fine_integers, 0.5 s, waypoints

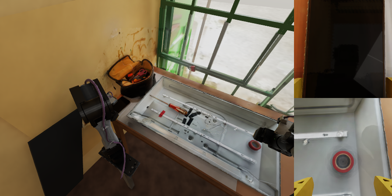R 399 -312 142, 58 -3 -81, -3 -100 1, 66. L 184 474 12, 49 -2 -87, -6 -100 -1, 89. Camera -119 4 722, 56 36 -75, 54 -84 0
39914,-31153,14181,29696,-458,9516,6589,18381,47380,1195,30280,-871,8022,8940

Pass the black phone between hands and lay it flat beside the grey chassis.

39749,-30183,14860,30192,-1804,8982,9284,16522,47522,3645,30336,-1006,7944,4876
